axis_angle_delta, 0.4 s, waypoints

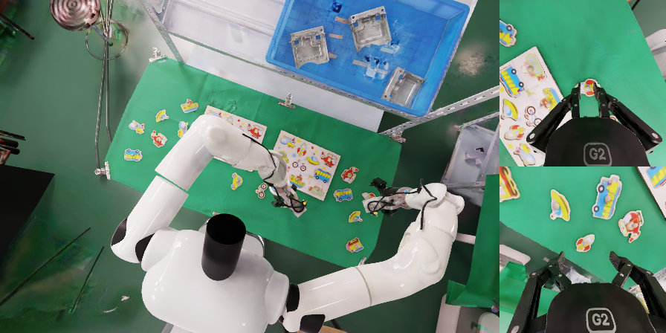R 384 -485 53, 0 0 -100, 75 66 0, 98. L 230 -159 22, -17 -31 -94, -88 47 0, 29. Camera 205 -8 1233, 9 4 -100, 37 -93 -1

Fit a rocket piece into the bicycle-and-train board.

right position: 0.0 0.0 0.0; rotation: 0.81 -0.08 -0.59 0.1
left position: -0.1 -0.1 -0.3; rotation: -0.21 -0.07 -0.97 0.7; gripper: 0.0
